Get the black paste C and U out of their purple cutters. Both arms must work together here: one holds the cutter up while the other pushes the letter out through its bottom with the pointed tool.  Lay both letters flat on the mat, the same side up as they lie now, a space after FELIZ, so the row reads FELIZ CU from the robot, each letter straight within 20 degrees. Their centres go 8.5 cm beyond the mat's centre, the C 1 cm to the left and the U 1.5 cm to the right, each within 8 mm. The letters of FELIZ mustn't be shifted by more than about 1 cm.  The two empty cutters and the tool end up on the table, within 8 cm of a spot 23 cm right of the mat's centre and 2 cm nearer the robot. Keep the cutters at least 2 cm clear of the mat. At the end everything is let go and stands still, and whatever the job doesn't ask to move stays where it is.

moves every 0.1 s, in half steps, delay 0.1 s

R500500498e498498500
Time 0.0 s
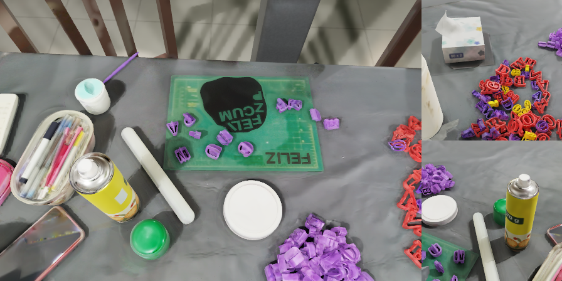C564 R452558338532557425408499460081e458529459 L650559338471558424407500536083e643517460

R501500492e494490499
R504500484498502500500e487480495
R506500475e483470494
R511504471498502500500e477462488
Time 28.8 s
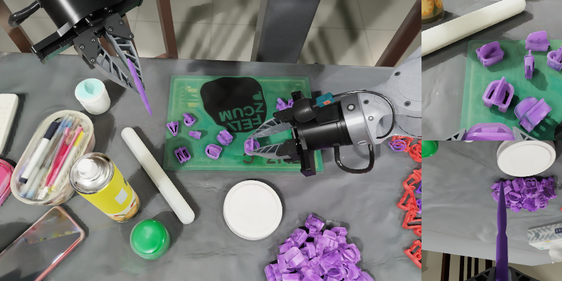C564 R479576305558557441572498569006e430510413 L520621305418558500500500600027e617526336

R479492510e504492518
R494498505
hold
hold
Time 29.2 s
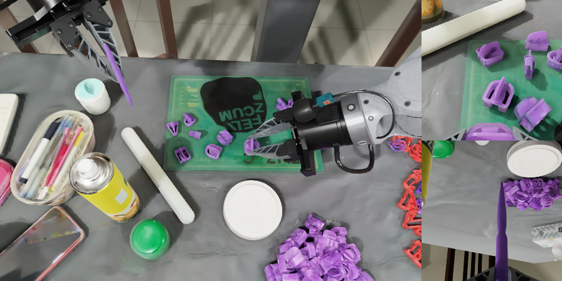C564 R476575306557556440572500569006e431508416 L520621305418558500500500600027e616527335

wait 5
L492500499500498502490e498502500
L472498501498494504490e486504497
L442498503499490506490e469508495
L417500514499488506490e453512492
L400500521501484506490e441516493
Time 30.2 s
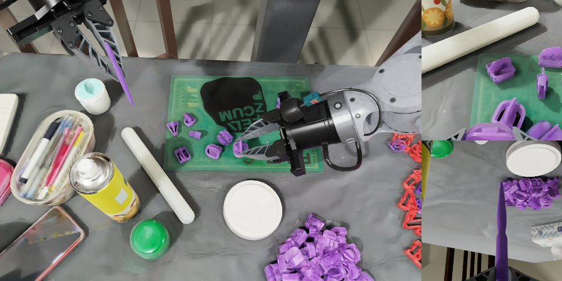C564 R476575306557556440572500569006e431508416 L511621304417555492492502600027e611528335

L389500532501480508490e431518494
L385502541501478506490e422520499
L387504555502478504490e416520504
L393504562504478502490e414520508
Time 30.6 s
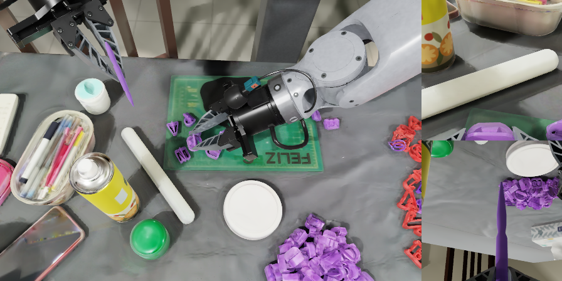C564 R476575306557556440572500569006e431508416 L490621309418552477473501596027e597531335

L406506569504478500490e417518514
L420506574504480498490e421516517
L433508579506482495490e426514521
L447506573503484494490e436512520
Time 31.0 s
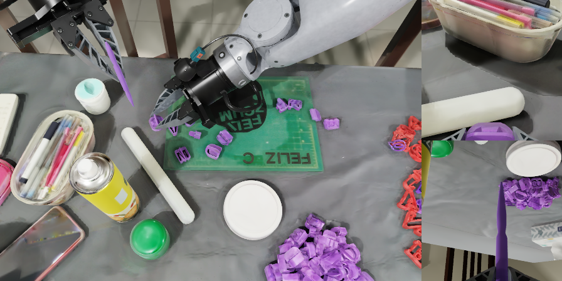C564 R476575306557556440572500569006e431508416 L475623321424554464457500590027e582534337

L460504566503488494490e448508519
L473502553504492496490e459506516
L483500534e477504510
L492500517e488502505
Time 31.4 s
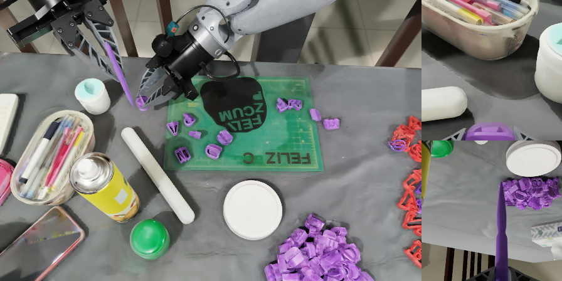C564 R476575306557556440572500569006e431508416 L469624330429558460451501587027e574535340

L497500506
hold
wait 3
L500512500
L500522500
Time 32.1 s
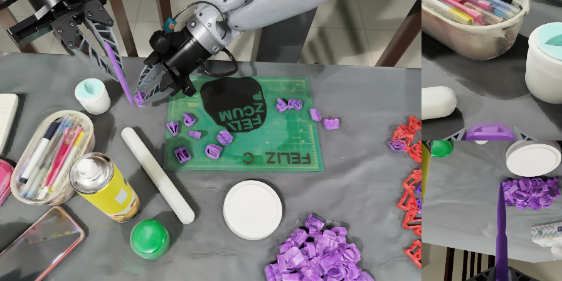C564 R476575306557556440572500569006e431508416 L469624331429558460451500587027e573536341

L500522500
L498516500e515536509
L498514500e519540508
L504516496
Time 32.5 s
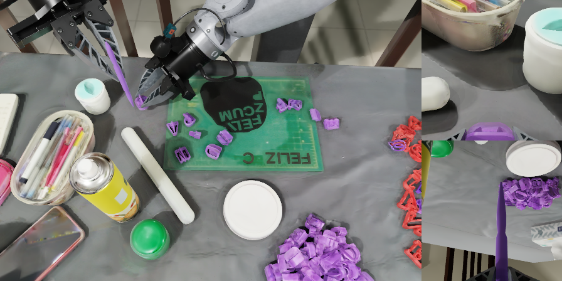C564 R476575306557556440572500569006e431508416 L468628332429558460452500588027e574540342

L502514496
L500514496
L500512498e511526509
L500510500e515528509
